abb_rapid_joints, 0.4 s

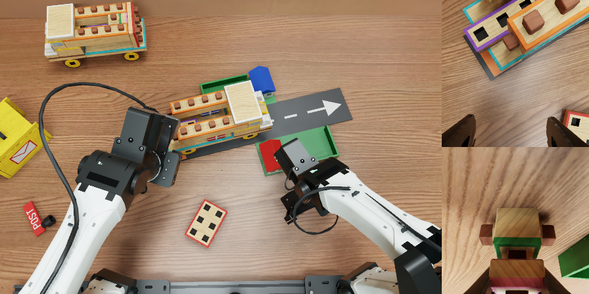R joints 29 87 43 -48 29 -89, 229 -218 53, 22 -44 -87, 88 47 -1, 31. L joints -19 71 58 -52 0 0, 270 153 169, 39 -14 -91, -33 -94 1, 54. Camera 31 40 899, 34 -1 -94, -2 -100 0
T_ROB_R: MoveAbsJ [29.1,86.5,42.6,-47.8,29.1,-89.2], vmax, fine, tool0;
T_ROB_R: g_MoveTo 30.7;
T_ROB_L: MoveAbsJ [-19.0,71.5,58.0,-52.4,0.3,-0.4], vmax, fine, tool0;
T_ROB_L: g_MoveTo 53.9;

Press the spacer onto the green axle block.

T_ROB_R: MoveAbsJ [29.1,86.1,41.3,-46.6,28.7,-89.2], vmax, fine, tool0;
T_ROB_R: g_MoveTo 0.0;
T_ROB_L: g_MoveTo 54.6;
